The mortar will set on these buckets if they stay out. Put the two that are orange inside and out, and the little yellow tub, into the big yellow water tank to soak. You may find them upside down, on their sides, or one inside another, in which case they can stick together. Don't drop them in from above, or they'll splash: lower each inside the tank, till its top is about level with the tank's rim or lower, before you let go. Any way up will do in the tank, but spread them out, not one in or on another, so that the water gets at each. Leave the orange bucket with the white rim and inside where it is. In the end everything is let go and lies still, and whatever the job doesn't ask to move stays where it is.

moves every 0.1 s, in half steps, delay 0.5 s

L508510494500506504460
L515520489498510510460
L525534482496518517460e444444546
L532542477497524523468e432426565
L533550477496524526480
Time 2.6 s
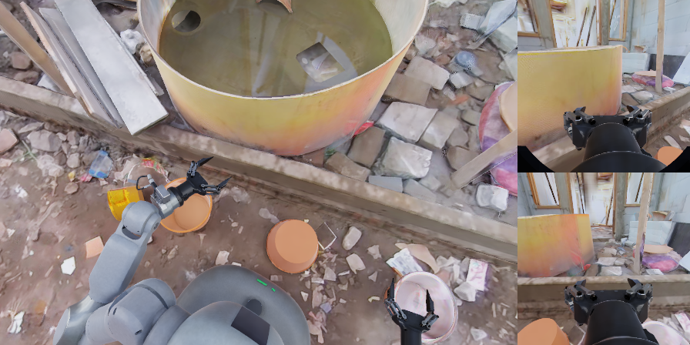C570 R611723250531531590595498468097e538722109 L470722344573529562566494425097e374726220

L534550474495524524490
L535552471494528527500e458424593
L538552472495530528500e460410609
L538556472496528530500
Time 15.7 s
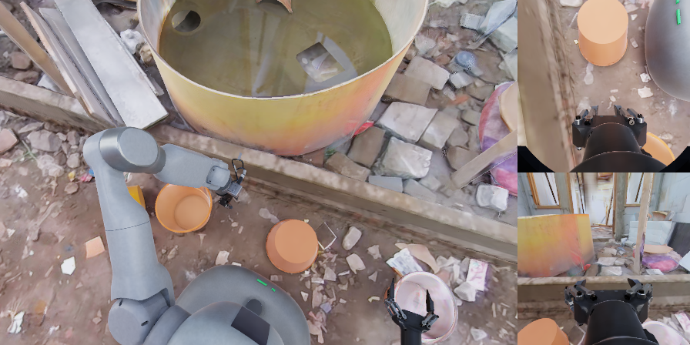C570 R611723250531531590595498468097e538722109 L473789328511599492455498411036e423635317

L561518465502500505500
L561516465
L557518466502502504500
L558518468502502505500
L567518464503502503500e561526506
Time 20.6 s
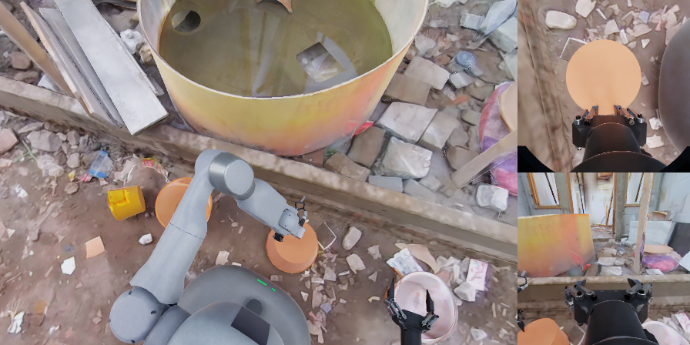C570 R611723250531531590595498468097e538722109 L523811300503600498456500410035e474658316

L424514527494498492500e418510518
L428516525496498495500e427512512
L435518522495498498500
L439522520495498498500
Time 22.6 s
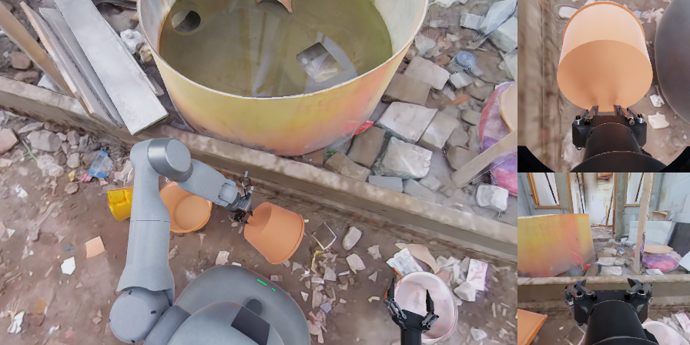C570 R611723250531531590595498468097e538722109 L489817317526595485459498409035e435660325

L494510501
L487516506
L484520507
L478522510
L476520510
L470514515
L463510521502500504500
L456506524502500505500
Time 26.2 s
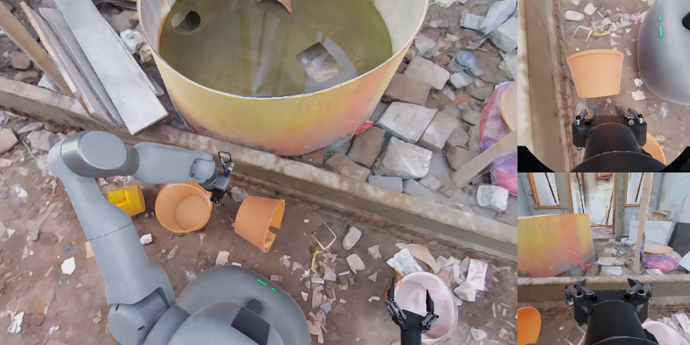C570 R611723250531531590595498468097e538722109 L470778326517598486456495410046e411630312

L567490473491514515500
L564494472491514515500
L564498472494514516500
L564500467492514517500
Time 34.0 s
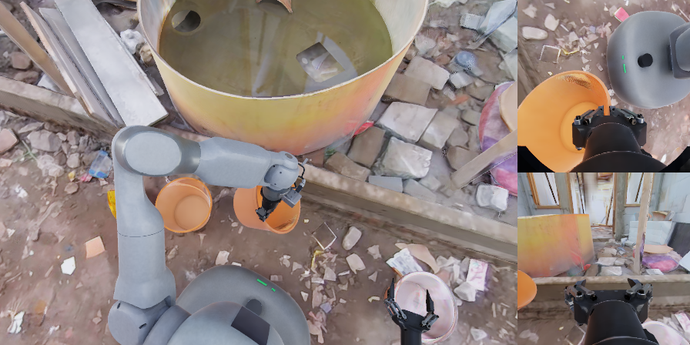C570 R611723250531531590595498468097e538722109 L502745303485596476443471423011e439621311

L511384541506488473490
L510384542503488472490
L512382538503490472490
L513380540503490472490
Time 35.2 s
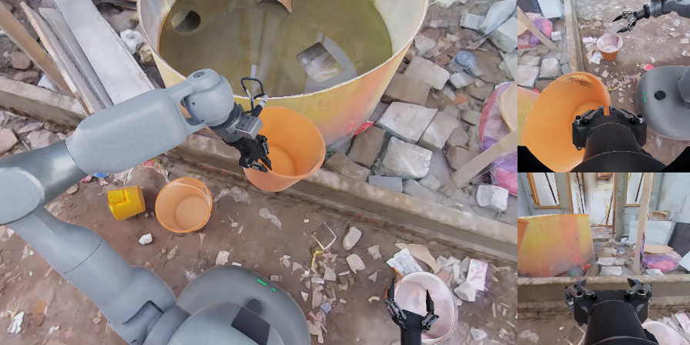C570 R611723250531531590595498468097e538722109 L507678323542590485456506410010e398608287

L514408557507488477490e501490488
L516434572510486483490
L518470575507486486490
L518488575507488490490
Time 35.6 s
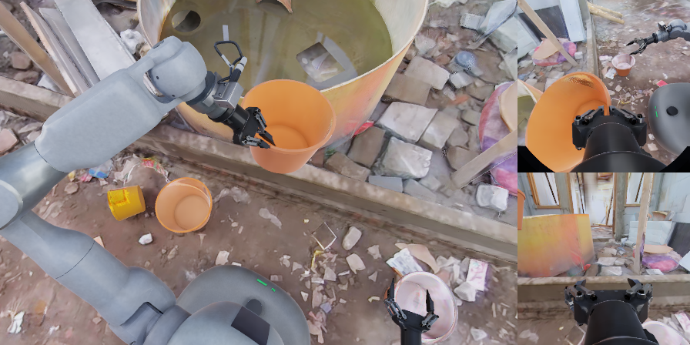C570 R611723250531531590595498468097e538722109 L509655330558581490465514407010e392609284

L520498574506490493490
L514494551506494493490
L515494548506494493490
L517494563506490493490
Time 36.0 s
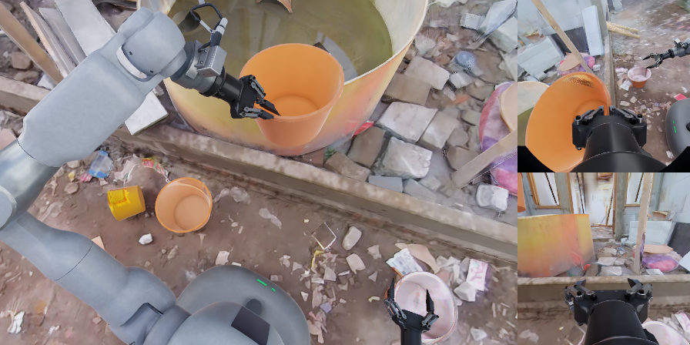C570 R611723250531531590595498468097e538722109 L512640342570572500476523406010e393608284

L518500577508488492490
L514494553506494493490
L515496550504494494490
L521494563506490493490
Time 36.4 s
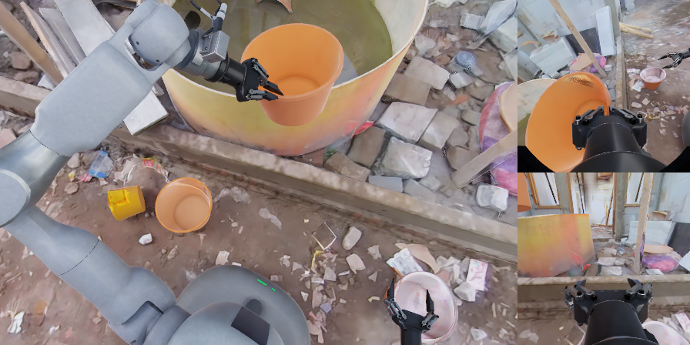C570 R611723250531531590595498468097e538722109 L514640354573569507484527405010e396609287

L520496574508488492490
L514494553507494495490
L514494553507494495490
L519494564508490492490
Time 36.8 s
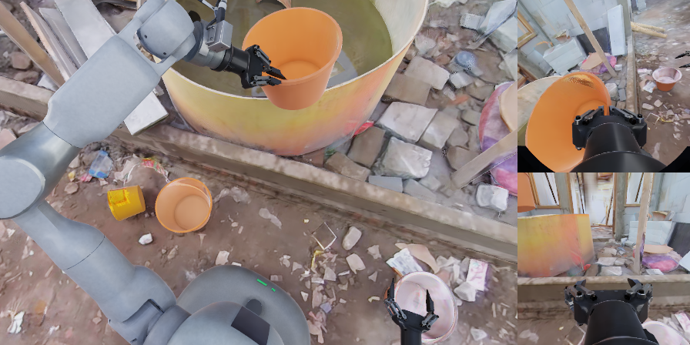C570 R611723250531531590595498468097e538722109 L517641366574566514491530405010e399610291

L520496574508488492490
L514496551506494493490
L516492552506494493490
L518492566508490492490
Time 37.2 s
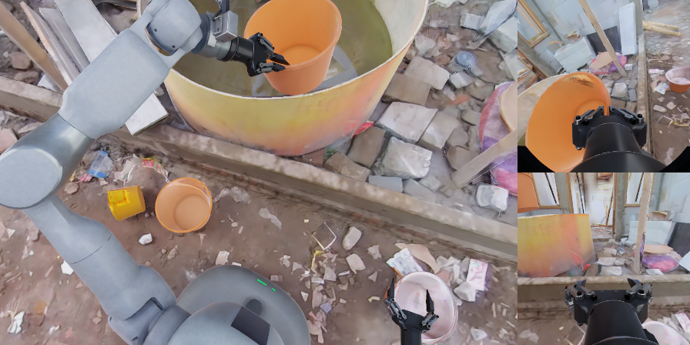C570 R611723250531531590595498468097e538722109 L520642378575563521498533406010e404610295

L518496575508488494490
L519494573508490492490
L520492574508490492490
L518494575508488492490
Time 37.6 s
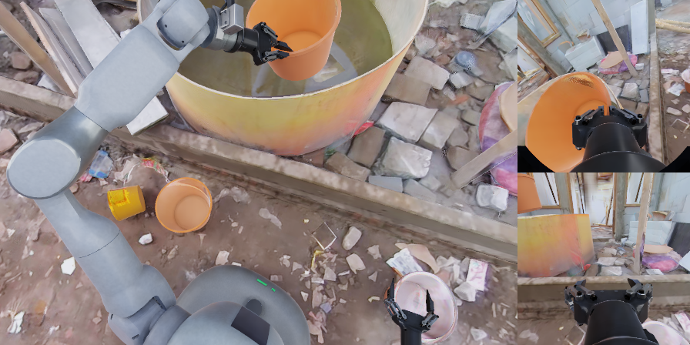C570 R611723250531531590595498468097e538722109 L522643390576559528506537407010e409612299

L514492553508492492490
L516494552506492493490
L519498564506490493490
L521502574508490494490
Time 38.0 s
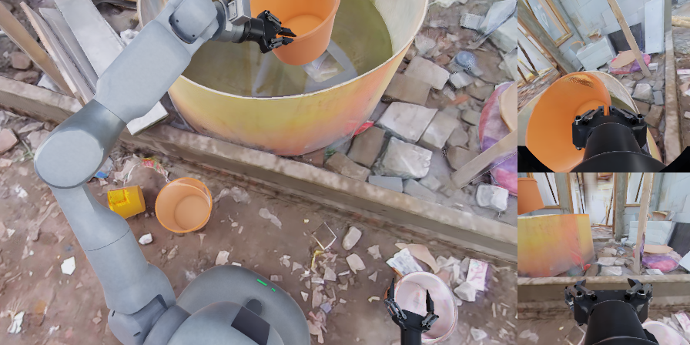C570 R611723250531531590595498468097e538722109 L526644406575555537515540410010e417615304

L522520560505492496490
L526536545501494497490e534536527
L521530523e520528520
L522536510497498499490
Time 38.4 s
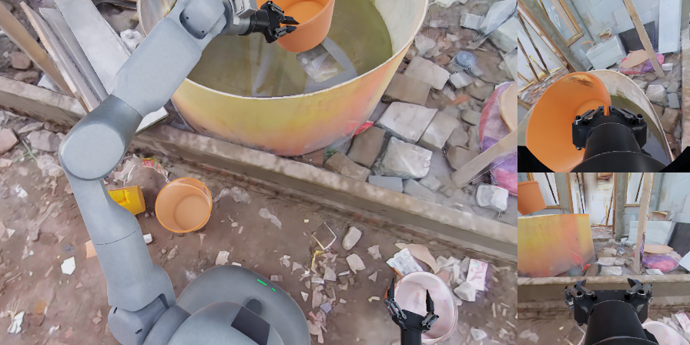C570 R611723250531531590595498468097e538722109 L528645416575551543522542412010e423618308

L524544505497498499490
L522546501496500500490
L523550499495502502490
L527550501496502502490
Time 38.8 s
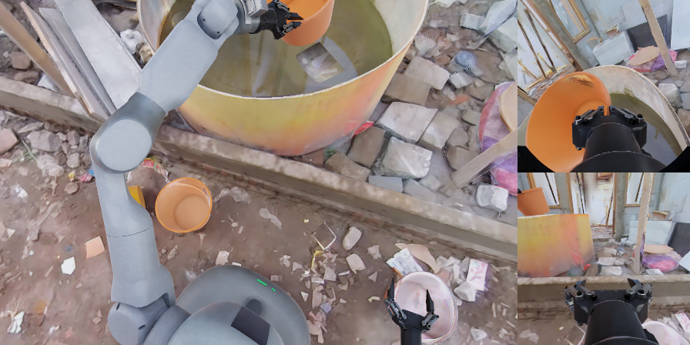C570 R611723250531531590595498468097e538722109 L533652426573550547526543414010e431623313

L526552500496500502490
L525554502496500502490
L529556501494500501490
L526554500
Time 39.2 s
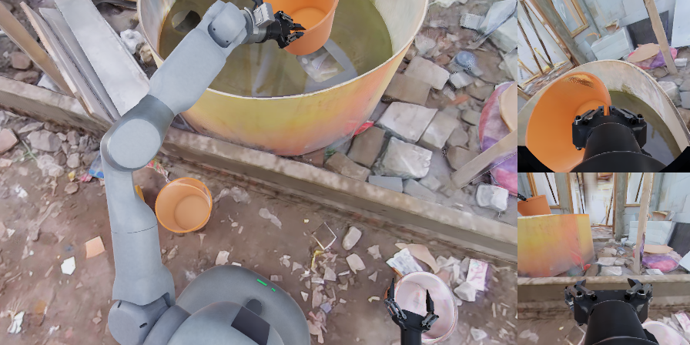C570 R611723250531531590595498468097e538722109 L536661427572552546527540413010e434627315

L523552503496500502490
L526554504495500502490
L529554501
L525552502496500502490
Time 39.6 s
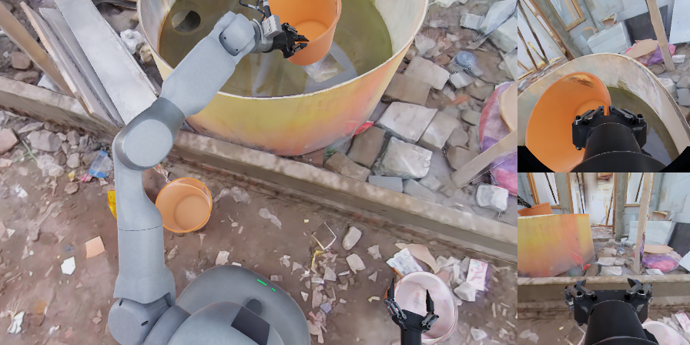C570 R611723250531531590595498468097e538722109 L541673427571555544526537411010e438631317

L524554505495500502490
L522544501
L519538505497500499490
L515530509497500499490
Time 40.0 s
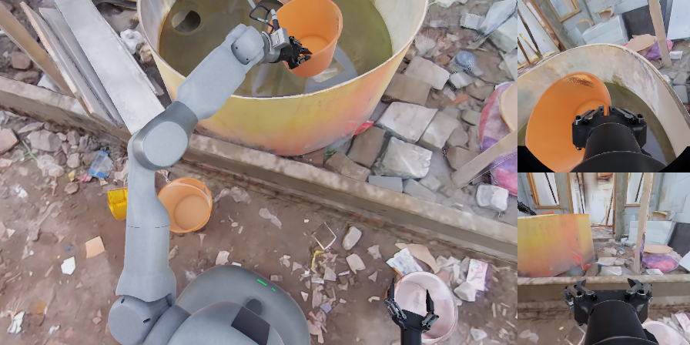C570 R611723250531531590595498468097e538722109 L545686427569559541525534409010e443637319

L517532504
L515522504499500498490
L511516506499498498490
L508506503
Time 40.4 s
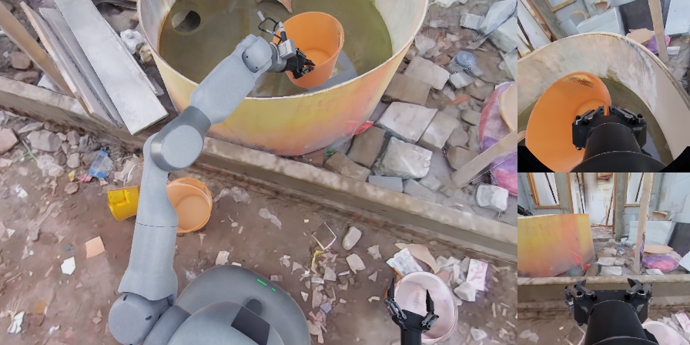C570 R611723250531531590595498468097e538722109 L549698426568562539524530408010e449643320

L509504500
L508504503500500500490
L509510500
L510510502
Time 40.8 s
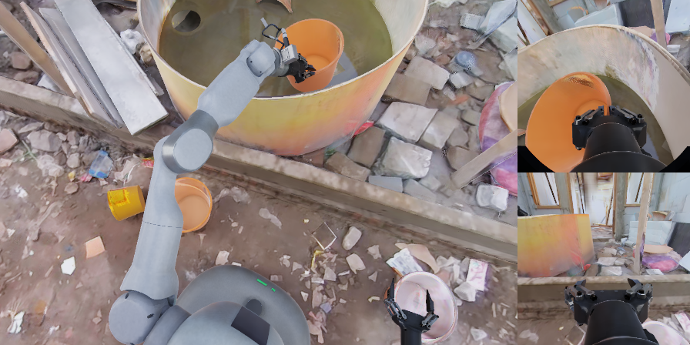C570 R611723250531531590595498468097e538722109 L551705427568564537524529407010e453648321

L507508506
L508506503499500498490
L508500503
L504494505
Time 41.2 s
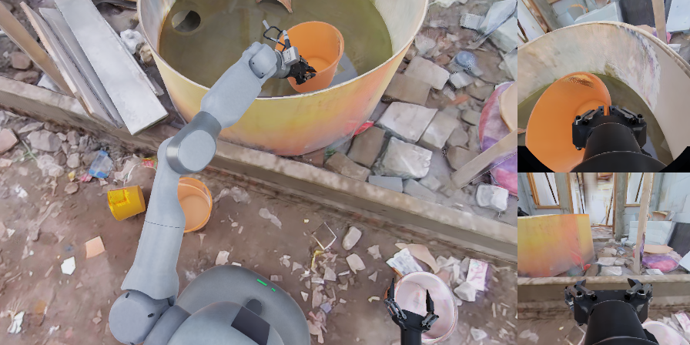C570 R611723250531531590595498468097e538722109 L553708426567565536524528407010e455650321

L502494504
L503494501
L503494501
L502492504
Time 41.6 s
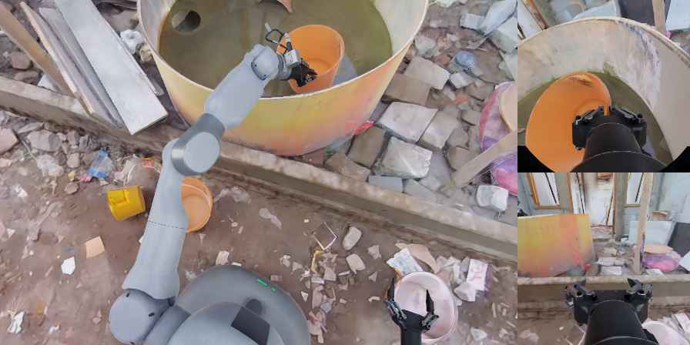C570 R611723250531531590595498468097e538722109 L554710427567565536524527407010e457651321

L502490505
L502490505
L502494504
hold
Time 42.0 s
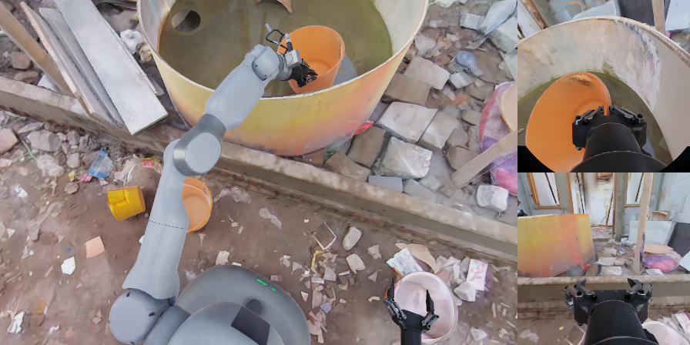C570 R611723250531531590595498468097e538722109 L554710426567565536524527407010e457652321

hold
hold
hold
hold
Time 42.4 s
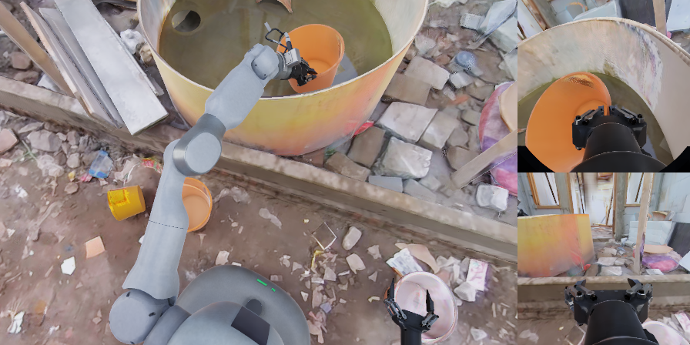C570 R611723250531531590595498468097e538722109 L554709427567565536524527407010e457652321

hold
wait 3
L500500500500500500540
L500500500500500500540
L497502499501500502540
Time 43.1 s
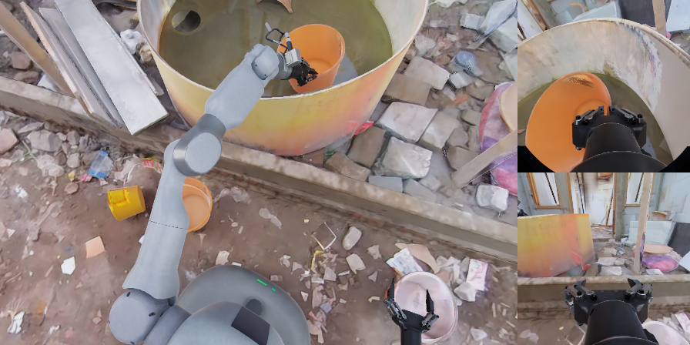C570 R611723250531531590595498468097e538722109 L554709427567564536524527407010e458652321

L497502499501500502522
L497504499498500501509
L496506500
L496508500
L498508496
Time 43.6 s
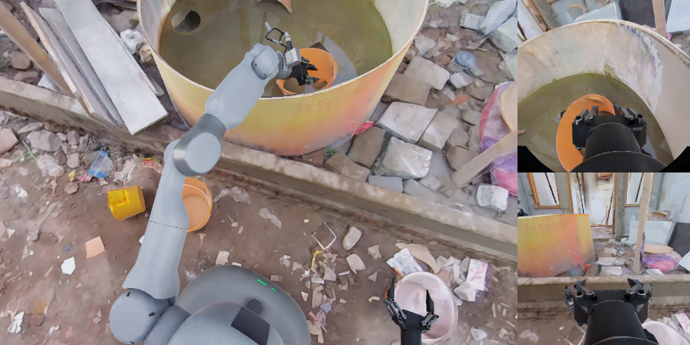C570 R611723250531531590595498468097e538722109 L554709427568564537524527407042e458652321

L498508496
L499508498
L497508499
L497508497
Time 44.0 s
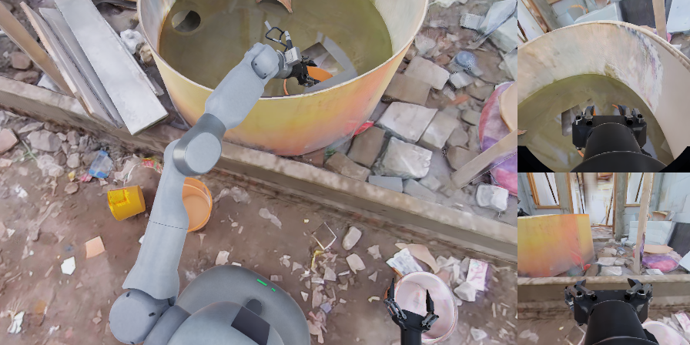C570 R611723250531531590595498468097e538722109 L554708428568564537524528407057e458652321

L497510497
L497508497
L496506500
L496506500
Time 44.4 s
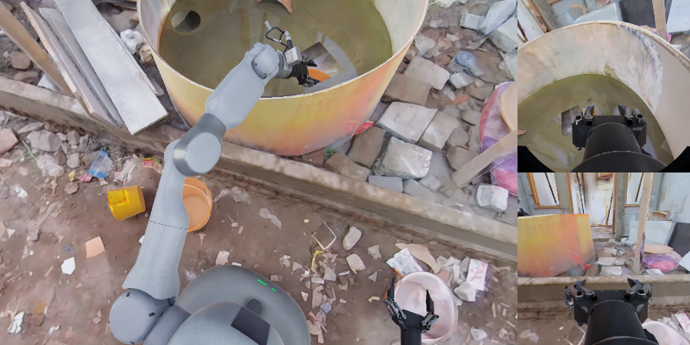C570 R611723250531531590595498468097e538722109 L554708428568564537524528407057e458652321

L496506500
L496506500
L496506500
L496506500
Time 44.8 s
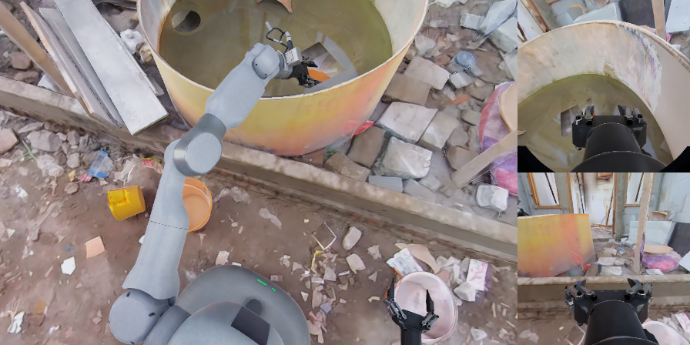C570 R611723250531531590595498468097e538722109 L554708427568564536524527407057e458652321

L496506500
L498504501
hold
hold
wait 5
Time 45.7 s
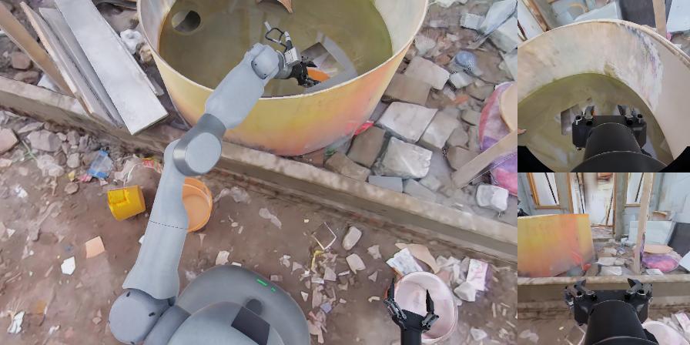C570 R611723250531531590595498468097e538722109 L554708427567564537525527407057e458652321

hold
L485482500
L471464499497498499500
L447432504496494495500
L435414500495494493500
L426406500493494494500
L428406499493494494500
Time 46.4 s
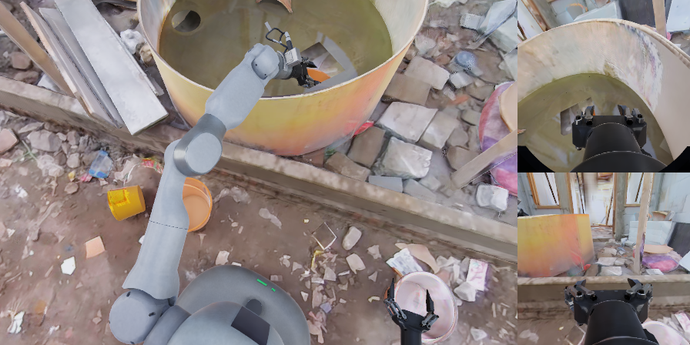C570 R611723250531531590595498468097e538722109 L554709427567565536524527407057e457651321

L428404499493494494500
L424404501493492494500
L420414498494492496500
L417426490492494497500
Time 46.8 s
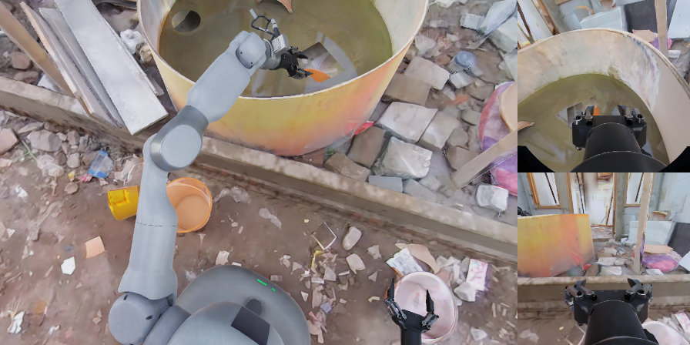C570 R611723250531531590595498468097e538722109 L543695427568564536528523407057e447642320

L428462481494496501500
L439490476495496504500
L448508470494498507500
L448506470494498507500
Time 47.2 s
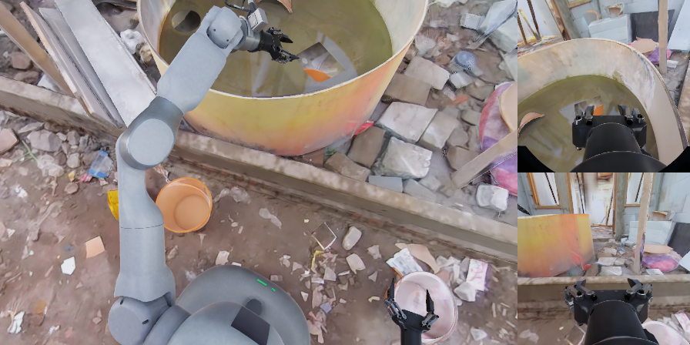C570 R611723250531531590595498468097e538722109 L528677427568564536534516407057e436633318

L441506469494498507500
L439510466495498509500
L438514464493498510500
L459510472495500504500
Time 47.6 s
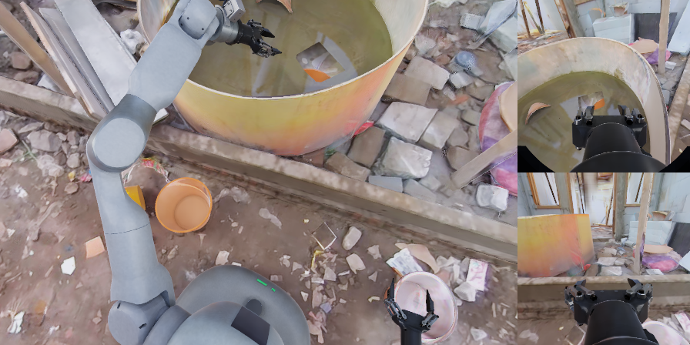C570 R611723250531531590595498468097e538722109 L513670423566566535537513408057e424628314

L458510473495498504500
L445514469495498509500e469472470
L437510466495498509500e470468465
L455510476496498506500
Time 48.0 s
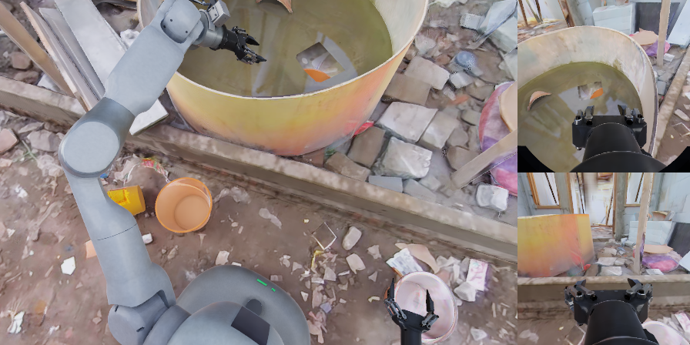C570 R611723250531531590595498468097e538722109 L501672417561572534538511408057e415624310

L456510474496498506500
L444514468495498509500
L436512465494498507500e472476466
L456510474495500504500e490474472
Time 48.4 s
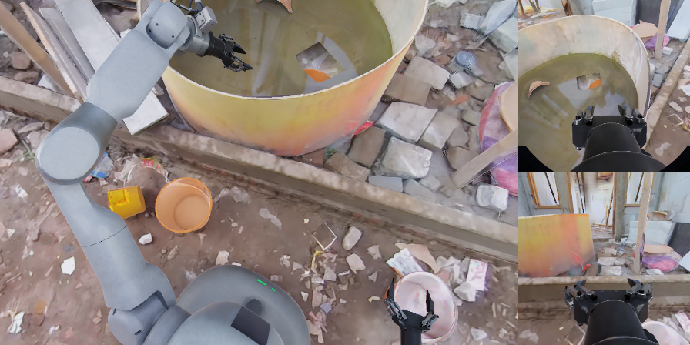C570 R611723250531531590595498468097e538722109 L491675412557576532539509408057e408621305

L454512474496498506500
L447512469495498509500
L436514465493498510500
L456510475495498504500e495476474
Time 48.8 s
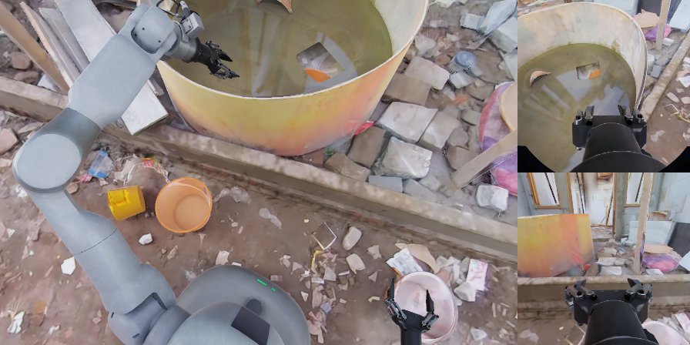C570 R611723250531531590595498468097e538722109 L478678405552580530540508409057e401618300

L458510475495498504500e499472472
L443514470495498509500
L436516465495498509500
L456512475496498506500
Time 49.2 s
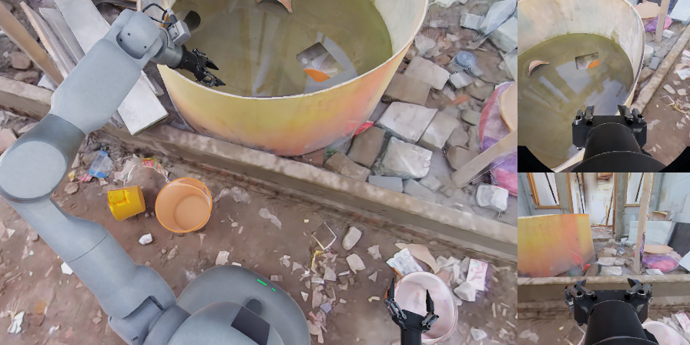C570 R611723250531531590595498468097e538722109 L469680400547584528541507409057e398614295

L464522477e497482477
L457536471497498499500e492484473
L442546468496496502500
L457554471497496499500
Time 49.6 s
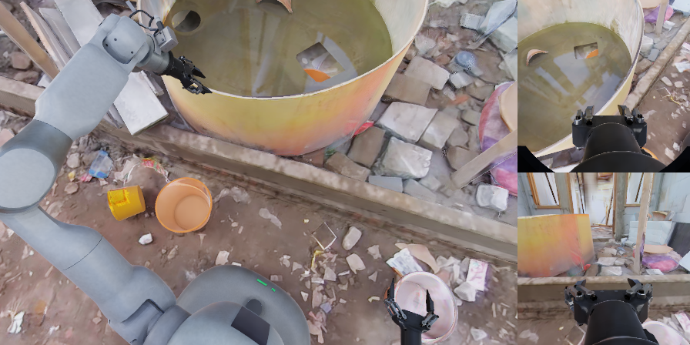C570 R611723250531531590595498468097e538722109 L458682395543587526542506410057e396610289

L467560475498498495500
L471564473497498493500e470516487
L479544483e487504490
L479544483500498496500
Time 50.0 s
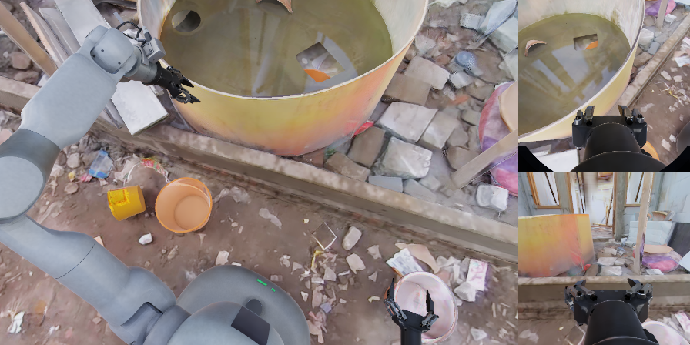C570 R611723250531531590595498468097e538722109 L449688390541588524544505410057e393608284

L477552482501498493500
L472566475499498494500
L483546481
L484544483499498494500
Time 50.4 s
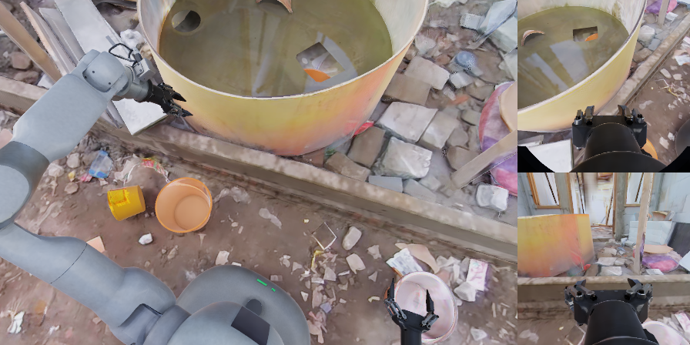C570 R611723250531531590595498468097e538722109 L441699385543587524546502411057e386612281

L478552484499498494500
L470566476497496493500
L482544484499498494500
L482544484500498496500
